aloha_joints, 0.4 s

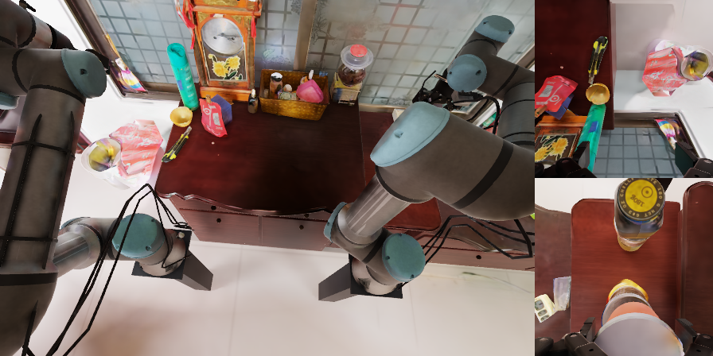R joints 58 -90 105 -105 -90 -32, 476 -493 232, 0 0 -100, 0 100 0, 83. L joints 94 -121 110 -108 -92 4, 368 498 427, 49 0 -87, 0 100 0, 87. Camera -184 7 957, 46 2 -89, 8 -100 2
[1.647, -2.120, 1.923, -1.877, -1.610, 0.063, 1.00, 1.011, -1.570, 1.828, -1.830, -1.572, -0.565, 0.94]

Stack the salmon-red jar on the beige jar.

[1.647, -2.120, 1.923, -1.877, -1.610, 0.063, 1.00, 1.004, -1.567, 1.829, -1.833, -1.572, -0.568, 0.50]
